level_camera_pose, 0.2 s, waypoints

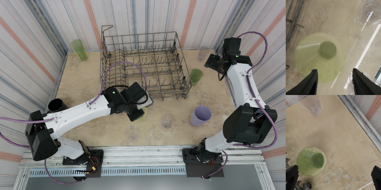R 387 625 523, 24 78 57, 87 9 -49, 91. L -28 698 300, 31 93 20, 49 2 -87, 43. Camera 845, -1 87 49, 100 1 0
R597656381524578557587509451091 L493674325531593520549502413043

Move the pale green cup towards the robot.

L496673325534592520548502412042
